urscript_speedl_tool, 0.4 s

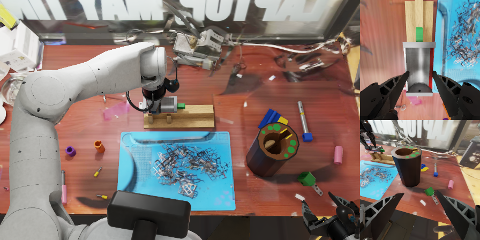R 389 947 189, -16 61 78, 98 -2 22, 82. L -78 1019 524, 3 100 0, 2 -1 -100, 59. Camera 1121, 0 91 42, 100 0 0

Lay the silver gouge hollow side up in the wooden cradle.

speedl(in_tool([0.000, 0.000, 0.000, 0.00, 0.00, 0.00]), a=5) # right
rq_move(0) # right
speedl(in_tool([-0.003, 0.000, 0.011, 0.01, 0.00, 0.00]), a=5) # left
rq_move(198) # left
